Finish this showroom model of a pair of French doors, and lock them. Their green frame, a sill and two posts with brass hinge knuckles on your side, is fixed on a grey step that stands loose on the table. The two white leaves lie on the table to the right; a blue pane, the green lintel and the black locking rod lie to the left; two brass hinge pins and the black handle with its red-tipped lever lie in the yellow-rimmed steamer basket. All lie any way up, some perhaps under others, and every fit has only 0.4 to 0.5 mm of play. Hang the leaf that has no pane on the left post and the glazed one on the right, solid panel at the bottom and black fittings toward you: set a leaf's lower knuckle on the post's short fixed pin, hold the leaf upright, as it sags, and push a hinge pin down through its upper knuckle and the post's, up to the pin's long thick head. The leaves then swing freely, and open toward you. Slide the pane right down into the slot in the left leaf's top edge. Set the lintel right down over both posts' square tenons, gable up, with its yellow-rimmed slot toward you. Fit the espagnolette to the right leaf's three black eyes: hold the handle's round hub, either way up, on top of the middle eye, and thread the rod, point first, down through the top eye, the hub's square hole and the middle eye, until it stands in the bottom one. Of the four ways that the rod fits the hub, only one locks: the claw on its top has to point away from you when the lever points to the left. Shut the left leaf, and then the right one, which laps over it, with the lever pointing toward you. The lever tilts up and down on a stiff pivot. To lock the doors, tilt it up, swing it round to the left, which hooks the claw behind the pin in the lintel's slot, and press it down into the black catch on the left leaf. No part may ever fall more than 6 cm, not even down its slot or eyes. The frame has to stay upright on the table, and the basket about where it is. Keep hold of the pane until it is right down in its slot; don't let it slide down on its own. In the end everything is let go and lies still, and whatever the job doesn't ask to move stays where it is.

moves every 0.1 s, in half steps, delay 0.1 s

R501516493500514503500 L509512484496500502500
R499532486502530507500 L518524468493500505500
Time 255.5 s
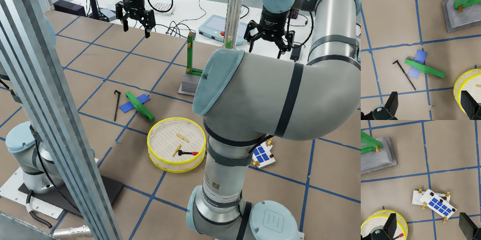C547 R568647459501600505588501453090 L459650495499600499588501453089

R501560472504558511500 L534546437486500507500
R500584460505580515500 L547566413481500510500
R501610448508606521500 L559584387475500513500
R500630439509624524500 L571598368471500515500
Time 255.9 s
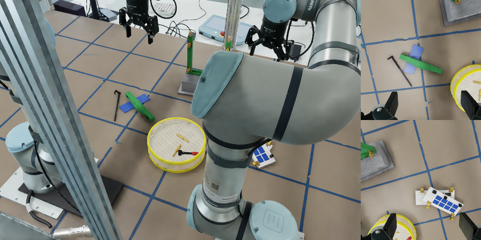C547 R568653456498600506577505436090 L462655489496600494588500453089

R500644433510638528500 L577608355470500516500
R501654429509646529500 L582612346469498518500
R500658428510650531500 L583616342469498518500
R501660426510652531500 L585616340466498518500
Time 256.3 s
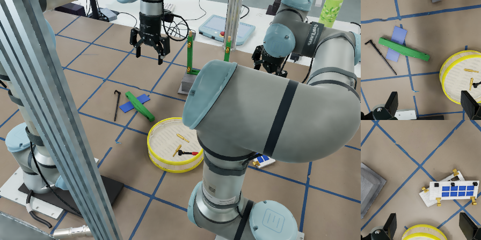C547 R568670448493599512531514406090 L472667472490598482588500453089

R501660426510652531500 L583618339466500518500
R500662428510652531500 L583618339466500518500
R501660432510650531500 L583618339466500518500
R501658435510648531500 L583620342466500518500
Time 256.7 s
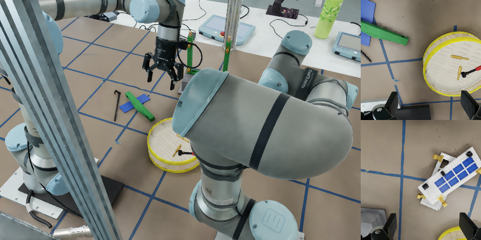C547 R569689440491597522467518407090 L482681453483593468588500453089

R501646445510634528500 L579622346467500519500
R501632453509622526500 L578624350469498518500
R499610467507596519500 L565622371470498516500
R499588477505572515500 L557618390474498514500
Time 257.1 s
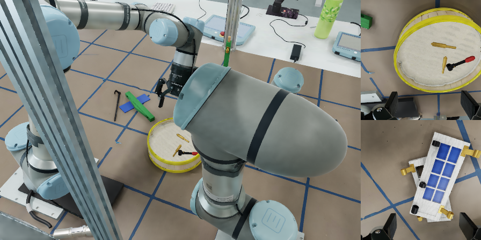C547 R569707433495595530420514441090 L492695435477587456589500454089

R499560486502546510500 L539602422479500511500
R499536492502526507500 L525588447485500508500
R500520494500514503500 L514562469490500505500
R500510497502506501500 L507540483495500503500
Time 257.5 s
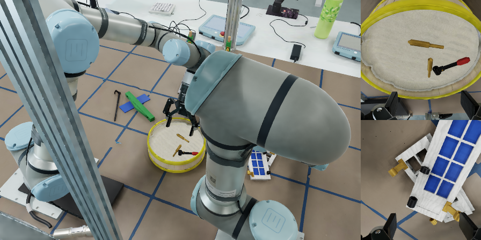C547 R569716431498595532408511462090 L497708424473581448589500454089

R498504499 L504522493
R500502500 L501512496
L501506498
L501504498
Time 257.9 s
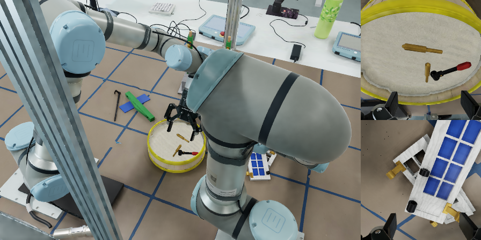C547 R569717431498594533407511464090 L498712423472580446589500454089

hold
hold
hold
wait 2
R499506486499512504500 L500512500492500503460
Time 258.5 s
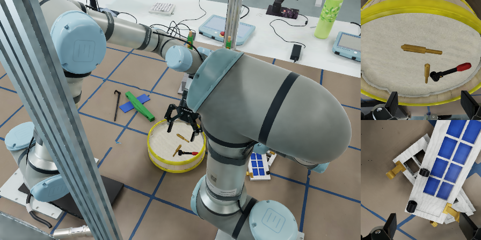C547 R569717431498594533407511464090 L498712423472579446589500454089

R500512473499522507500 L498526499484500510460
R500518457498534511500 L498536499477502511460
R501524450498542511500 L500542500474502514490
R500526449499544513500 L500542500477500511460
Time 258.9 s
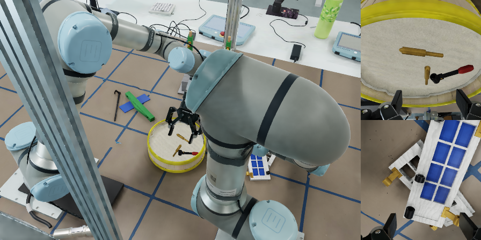C547 R569718428498595533405508471090 L498715422469576442589500454071

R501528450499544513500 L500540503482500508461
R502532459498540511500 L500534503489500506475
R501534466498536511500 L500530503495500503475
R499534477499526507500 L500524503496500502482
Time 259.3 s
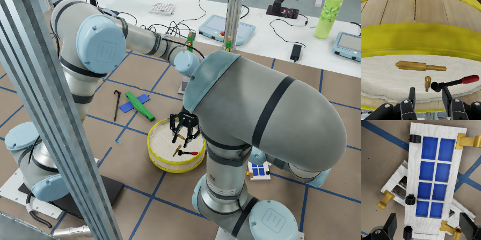C547 R569721423499595532401503488090 L498720422466569436588500453036

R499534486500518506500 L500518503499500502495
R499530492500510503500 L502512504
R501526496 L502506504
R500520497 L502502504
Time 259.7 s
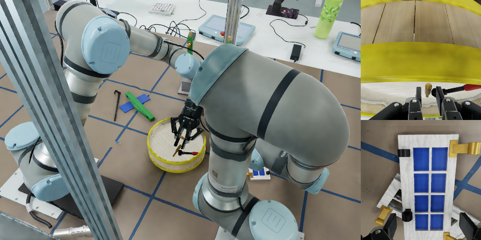C547 R569725420499595532400500497090 L498722422465568436588501453025

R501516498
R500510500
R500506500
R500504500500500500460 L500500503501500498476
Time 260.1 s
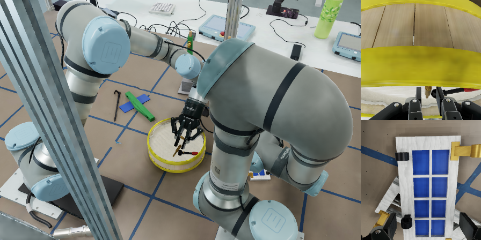C547 R569727420499595532400500497090 L498722422465568436588501453025

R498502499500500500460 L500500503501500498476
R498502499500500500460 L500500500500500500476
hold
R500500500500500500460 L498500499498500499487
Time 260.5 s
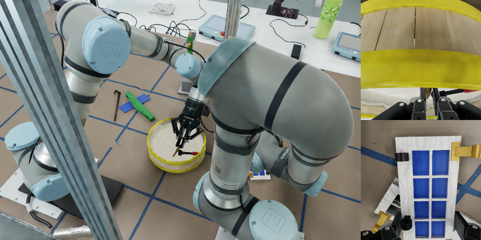C547 R569727420499595532400500497073 L498722423466569436588501453012

R500500500500500500460 L498500499498500499491
R500500500500500500460 L498500499498500499491
R500500500500500500460 L500498497500500500491
L501498498
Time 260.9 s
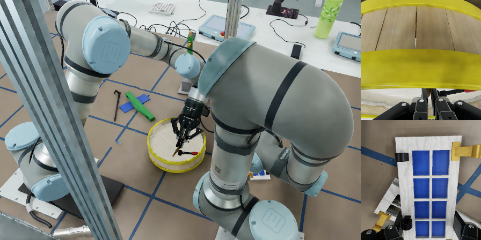C547 R569727420499595532400500497070 L498722423466568436588500453009

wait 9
R500482500 L499482502
R500462500 L499464502
R499432504505488497490 L500428506505502494491
R499404510512474492490 L504398511511504488491
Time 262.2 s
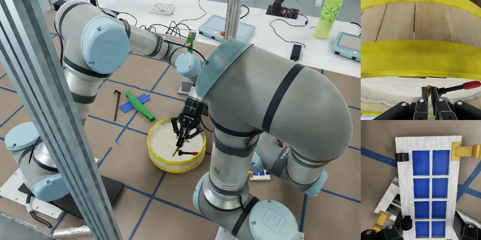C547 R569726420499595532400500497070 L498720422466569436588501453009

R485398535526446480490 L520374541521510476491
R474398560536422471490 L533360572533516465491
R460412585546402460490 L549356602541520456491
R453422602551392451490 L559356624549522450491
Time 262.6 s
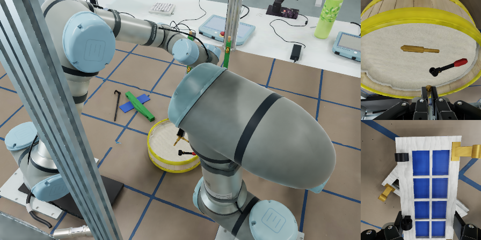C547 R567715423498592540403507479070 L500707427469576443586497450009

R445432614555386444490 L566360640552522447491
R441442619557386438490 L569364649553524446491
R438450622558388434490 L572366654553524446491
R438454622561390431490 L574366655553524446491
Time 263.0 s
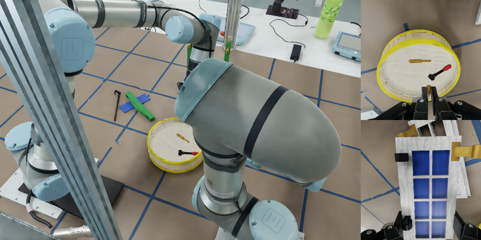C547 R561707437494582557426535443070 L508690442483591462580490440009

R437456623562392427490 L574366658553524446491
R437456623563394422490 L574366658555524444491
R437458623566398419490 L574366658555524444491
R436460622568402416490 L574366658555524444491
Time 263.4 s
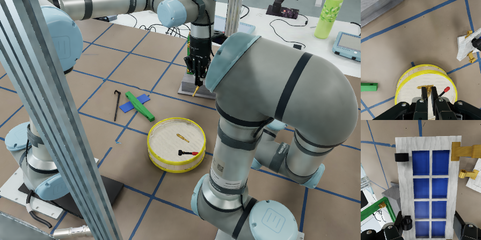C547 R554702451486568572471567432070 L517675461502599484570487430009

R437462620571406413490 L575366660555524444491
R437462620572408412490 L575366660553524446491
R437462620575412409490 L577370661553524446491
R437464620576416407490 L578372662553524446491
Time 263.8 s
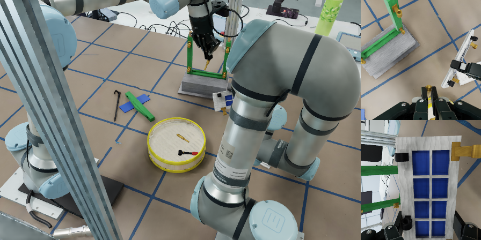C547 R546697466476552582523585453070 L526659480525597505560488421009

R440464620579420404490 L585396660553524446491
R440466620582422404490 L592422658553524446491
R444468621585426404490 L586480626545520455491
R446470623586430405490 L578528596537516464491
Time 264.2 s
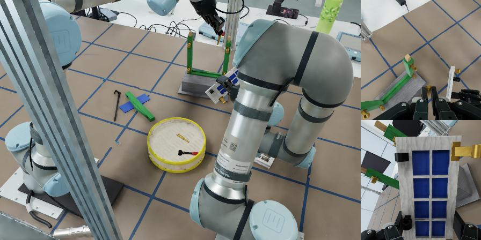C547 R539693481464536586565576496070 L537646499548585522549494413009

R451476622588434407490 L561556561524510476491
R455480623589438408490 L548566539515506486491
R469490611584446417490 L531554522507502492491
R482498602580452424490 L518538513
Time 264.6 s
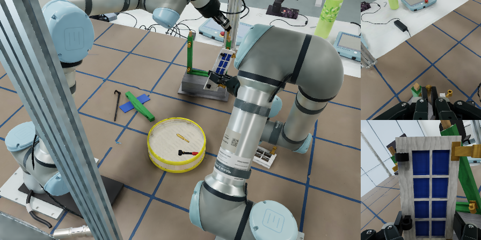C547 R533690495451522584583539539070 L545650508559576529545500410009

R494506585559466445490 L509524505
R503512575540476463490 L504516501
R505510552523486480490 L503510500
R504508535512494489490 L501508498
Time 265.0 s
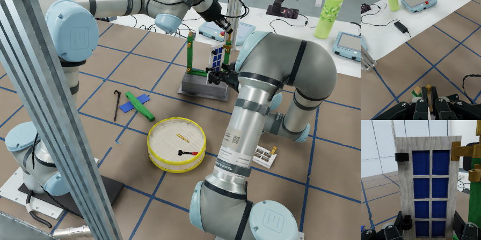C547 R532690506442514580581505558070 L546653509560575530545500410009

R503504521505496494490 L501504498
R501500511
R500500506
hold
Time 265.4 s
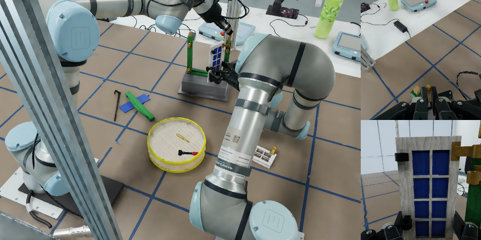C547 R532691509440513579580500560070 L547654509560575529544500410009

hold
hold
hold
hold
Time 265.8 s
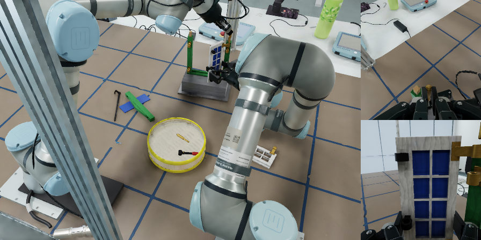C547 R532691510440513579580500560070 L547654509560575529544500410009

hold
R500500500
R497502500
R496504499
R496504499
R497504500
R497504500
R500504500
R500506500
R500506500
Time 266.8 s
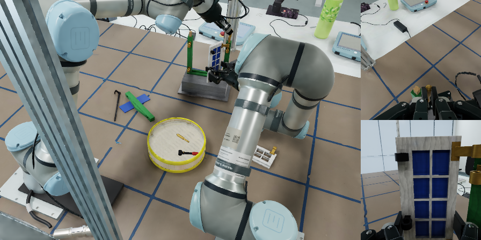C547 R532691510440513579580500560070 L547654509560575529544500410009

R500506500
R500506500
R500506500
R502506501
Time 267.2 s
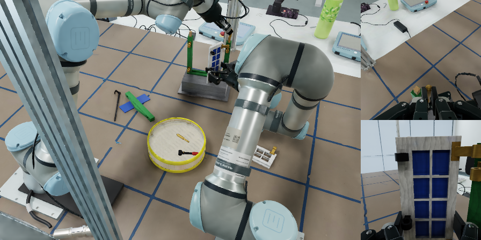C547 R532692510440513579580500560070 L547654509560575529544500410009

R502506501
R502506501
R500506500
R500504500
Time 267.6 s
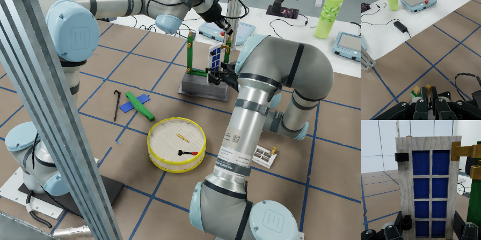C547 R532693510440513579580499560070 L547654509560575529544500410009

R500504500
hold
hold
hold
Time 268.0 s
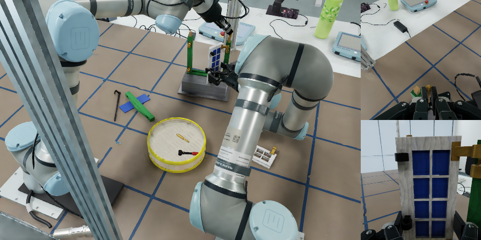C547 R532693510440513579580499560070 L547654509560575529544500410009

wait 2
R500502500 L497506500
R501504498 L497512500501500498491
R500506500 L496518502
R500508500 L494522500503500497491
R500506500 L494522500
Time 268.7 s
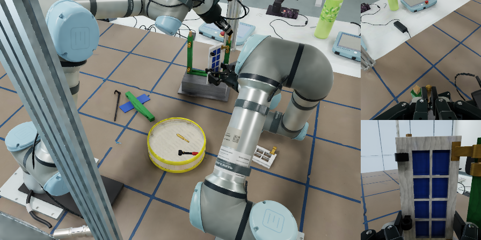C547 R532694510440513579580500560070 L546654509560574530544500410009

L494524500503500497491
L496518502
L497514500
L499510502
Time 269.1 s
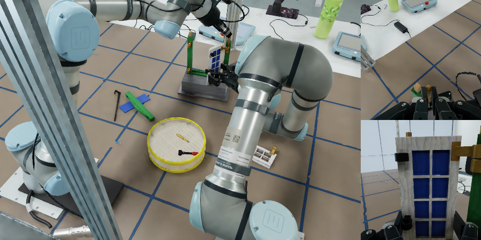C547 R532694510440513579580500560070 L546657509561573531544500410009

L499506502
L499506502
L499504502
hold
